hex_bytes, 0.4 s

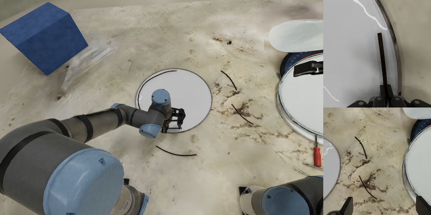R 429 442 350, 5 87 49, 100 -1 -10, 88. L -57 848 357, 0 100 0, -15 0 -99, 6. Camera 873, -9 86 50, 99 10 0

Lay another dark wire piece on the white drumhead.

8008008008008008000007F98047FE800800800F90
